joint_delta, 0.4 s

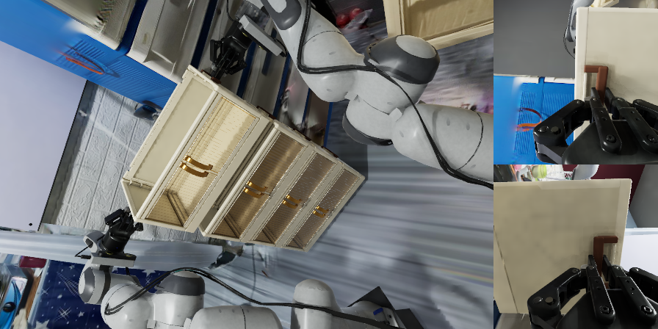R joints -138 -43 120 -65 125 68 0, 649 67 904, -21 98 0, 4 1 100, 15. L joints 53 28 -3 -69 -85 56 4, 538 542 911, 26 -97 0, -4 -1 -100, 15. Camera -139 -144 1373, 64 36 -67, -35 -64 -68

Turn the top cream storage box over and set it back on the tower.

R514502504507509497479485 L495501489502498479523485
